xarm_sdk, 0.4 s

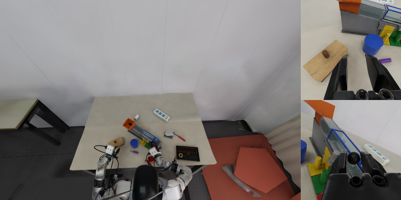R 327 -12 115, 93 37 0, 35 -86 37, 20. L 269 253 136, 81 -32 -49, -36 -93 2, 27. Camera -47 -39 1093, 65 4 -76, 3 -100 -3
right.set_servo_cartesian([327.4, -12.2, 115.0, 90.1, -68.6, 111.7])
right.set_gripper_position(207)
left.set_servo_cartesian([268.5, 253.2, 136.0, 178.2, -60.9, -19.4])
left.set_gripper_position(282)

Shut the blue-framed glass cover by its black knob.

right.set_servo_cartesian([321.0, -7.0, 101.7, 85.4, -65.0, 115.9])
right.set_gripper_position(133)
left.set_servo_cartesian([268.6, 253.2, 136.2, 178.2, -60.9, -19.4])
left.set_gripper_position(294)
